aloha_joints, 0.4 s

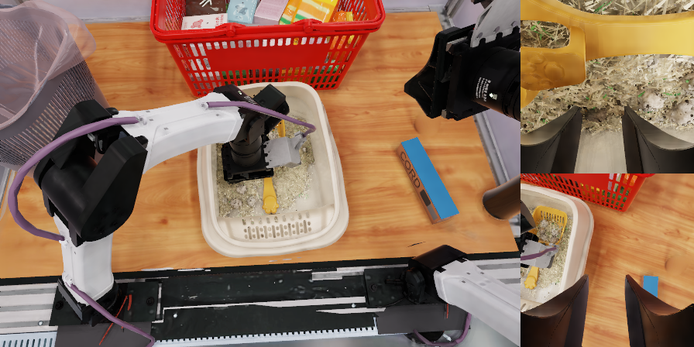R joints 19 56 84 -59 1 0, 241 -230 351, 81 26 -52, 31 -95 0, 31. L joints -47 118 84 -53 2 38, 260 50 22, 0 -5 -100, -100 -8 0, 38. Camera -34 5 717, 38 -2 -92, -5 -100 0
[-0.813, 2.063, 1.465, -0.925, 0.030, 0.671, 0.46, 0.329, 0.973, 1.459, -1.028, 0.014, -0.006, 0.37]

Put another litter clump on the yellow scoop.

[-0.806, 2.067, 1.473, -0.915, 0.047, 0.677, 0.00, 0.329, 0.973, 1.459, -1.028, 0.014, -0.006, 0.37]
